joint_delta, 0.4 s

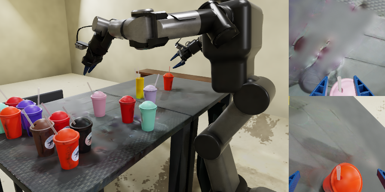R joints -8 -51 -12 -114 121 -62 51, 476 -318 225, 72 28 -64, 62 -67 41, 100. L joints -55 72 -40 -82 -114 -57 -131, 580 380 249, 63 3 -77, 23 -96 16, 32. Camera -309 1040 459, 58 -75 -30, -79 -62 1

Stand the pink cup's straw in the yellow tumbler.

R500500500500500500500501 L512482494511481518496501
